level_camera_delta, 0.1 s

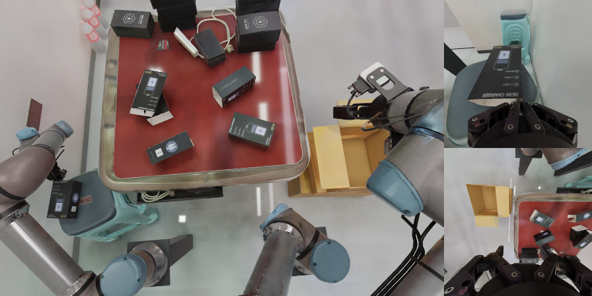R 306 556 257, -5 88 47, -100 -1 -8, 88. L -883 1196 164, 5 80 -60, -100 6 -1, 3. Camera 1008, -4 96 28, 100 4 0

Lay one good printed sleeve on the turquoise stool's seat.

L500525497500500500497
